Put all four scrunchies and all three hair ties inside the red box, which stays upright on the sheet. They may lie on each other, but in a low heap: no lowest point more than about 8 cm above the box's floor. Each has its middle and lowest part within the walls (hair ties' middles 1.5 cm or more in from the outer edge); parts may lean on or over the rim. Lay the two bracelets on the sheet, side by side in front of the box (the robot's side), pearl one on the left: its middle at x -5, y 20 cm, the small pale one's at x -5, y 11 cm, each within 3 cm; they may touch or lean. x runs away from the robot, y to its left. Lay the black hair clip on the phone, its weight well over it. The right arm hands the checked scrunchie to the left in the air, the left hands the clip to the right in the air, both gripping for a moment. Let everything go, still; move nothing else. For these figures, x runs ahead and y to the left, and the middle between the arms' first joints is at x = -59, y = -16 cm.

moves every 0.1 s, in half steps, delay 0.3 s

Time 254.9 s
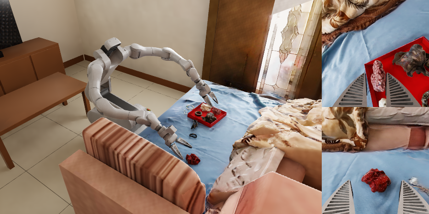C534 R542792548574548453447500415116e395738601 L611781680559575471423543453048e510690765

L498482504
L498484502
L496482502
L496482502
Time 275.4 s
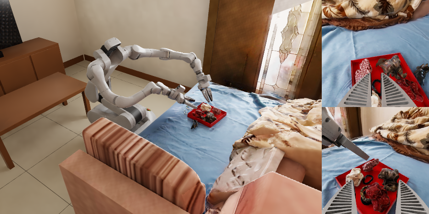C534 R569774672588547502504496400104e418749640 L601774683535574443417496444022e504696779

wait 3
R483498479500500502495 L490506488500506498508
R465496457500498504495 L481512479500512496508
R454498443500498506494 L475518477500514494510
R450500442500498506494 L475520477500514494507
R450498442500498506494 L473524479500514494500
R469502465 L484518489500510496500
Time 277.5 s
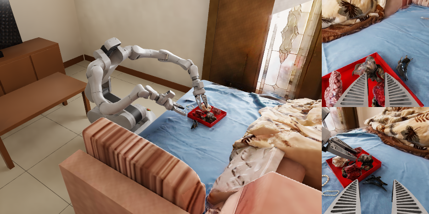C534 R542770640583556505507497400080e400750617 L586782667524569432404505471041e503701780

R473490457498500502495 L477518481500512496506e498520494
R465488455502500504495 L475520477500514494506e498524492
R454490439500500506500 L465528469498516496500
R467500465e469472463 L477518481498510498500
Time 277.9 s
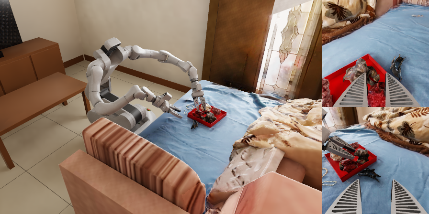C534 R534770631581559506509498400075e394746610 L581785662520568430402508480045e503703778

R467500463500500504495e465468461 L479518483500510496506
R464488449500500504495 L473522477500514494506
R458486437 L467524469500518494500
R473492461500500502500 L479518481500510496500
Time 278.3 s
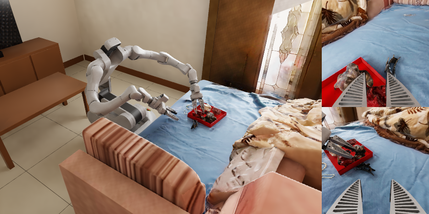C534 R526770623578562507510499400070e388742603 L577787658516567427401511488050e503706777

R469498463502500504495 L481514481500510496500
R465492459502498504495e465462471 L479514481500512496500
R464494453500500506500e461458469 L477516479500512496500
R473492459 L485512482500508496500
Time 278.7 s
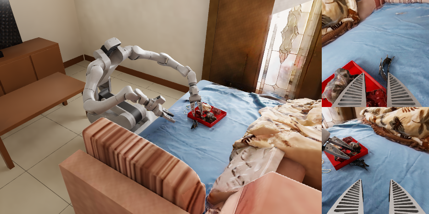C534 R520768614577564507510499400065e381736597 L572790654512566426401515497053e504708775

R487490472 L490510488500506498500
R489492478 L490508490500506498500
R489494482500500500500 L490508490
R489494480 L490508492500504498500
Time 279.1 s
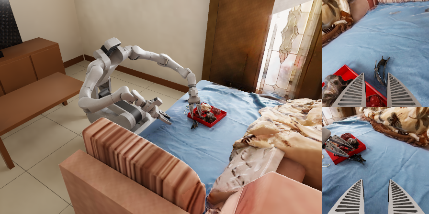C534 R513767607575566508511500401061e375730593 L569792650509566425401517503053e504709773

R491494484500500502500 L492508492
R494494486 L492510494500504498500
R496494488e490482490 L492510496
R494494488e488482490 L494510496500504498500
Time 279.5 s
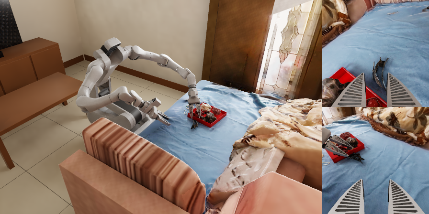C534 R511767604574567508511500401061e372728591 L567793649507565425402518506053e504710772

R496490488 L492510496
R498490490 L492510496
R500494496 L494508496
R502494498 L496508498
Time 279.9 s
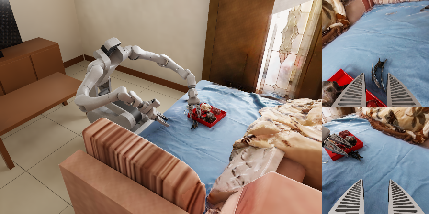C534 R509767601573568508511500401061e370726590 L567793648507565424402519507053e504710772

R504494500 L498508500
R504494500 L498508500
R504494500 L498506500
R504494500
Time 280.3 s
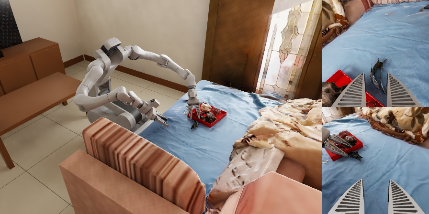C534 R508767601573568508511500401061e369725590 L566794647506565424402519508053e504710772

R504496500
hold
hold
hold
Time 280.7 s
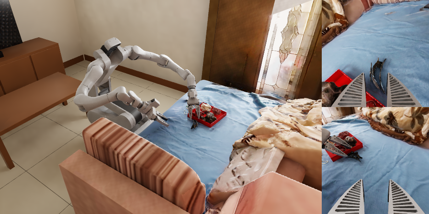C534 R508766600574567508511500401061e369725590 L566794648506565424402519508053e505711771

L501516482
L503532464
L503530460
L503520464
L503512474
L501506484
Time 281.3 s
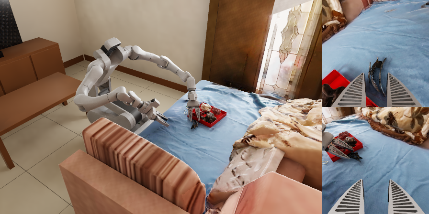C534 R508766600574567508511500401061e369725590 L566799644506566425402519508053e505713767

L502500492500502500496
L502500494
L502498496500500500460
L500498498500500500460
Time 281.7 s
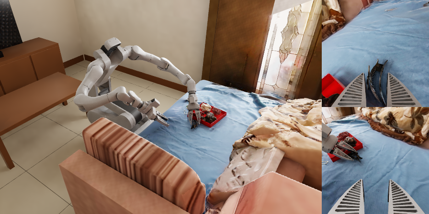C534 R509766600574567508511500401061e369725590 L566802640506565424402519509053e506715763

L500498500500500500465
L502498500500500500465
L502498500500500500465
L502478504
